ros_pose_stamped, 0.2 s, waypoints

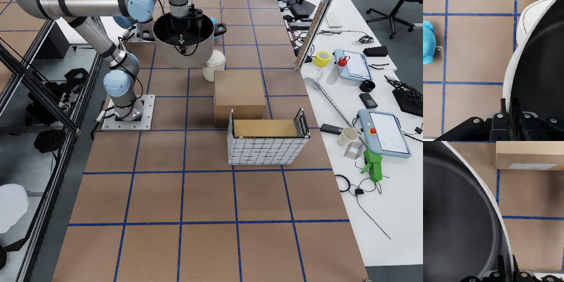R 319 -255 325, -1 1 -100, 2 -100 -1, 9. L 313 38 325, 23 1 -97, 2 -100 0, 9. Camera 425 -1147 985, 2 51 -86, 100 -2 1
right_pose: {position: {x: 0.3193, y: -0.2554, z: 0.3249}, orientation: {x: -1.000, y: -0.012, z: 0.007, w: 0.003}}
right_gripper: {position: 0.0092}
left_pose: {position: {x: 0.3125, y: 0.0384, z: 0.3248}, orientation: {x: -0.993, y: -0.012, z: -0.114, w: 0.002}}
left_gripper: {position: 0.0091}

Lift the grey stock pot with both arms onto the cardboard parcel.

right_pose: {position: {x: 0.3396, y: -0.2728, z: 0.3288}, orientation: {x: -1.000, y: -0.012, z: 0.002, w: 0.001}}
right_gripper: {position: 0.0000}
left_pose: {position: {x: 0.3320, y: 0.0222, z: 0.3306}, orientation: {x: -0.993, y: -0.013, z: -0.121, w: 0.001}}
left_gripper: {position: 0.0000}
